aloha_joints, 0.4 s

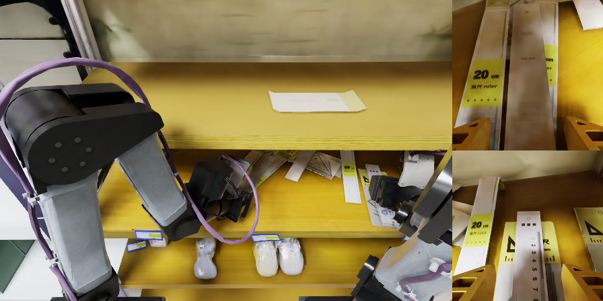R joints -45 74 8 35 -30 -15, 265 -373 62, 89 -16 -43, -19 -98 -2, 45. L joints -46 102 21 49 -10 -6, 280 -21 16, 71 -49 -51, -57 -82 -1, 51. Camera -155 6 526, 76 1 -65, 0 -100 -1
[-0.805, 1.782, 0.371, 0.861, -0.171, -0.099, 0.54, -0.781, 1.283, 0.144, 0.611, -0.531, -0.269, 0.49]

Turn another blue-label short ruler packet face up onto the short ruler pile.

[-0.805, 1.775, 0.370, 0.855, -0.172, -0.099, 0.29, -0.781, 1.282, 0.144, 0.611, -0.531, -0.269, 0.49]
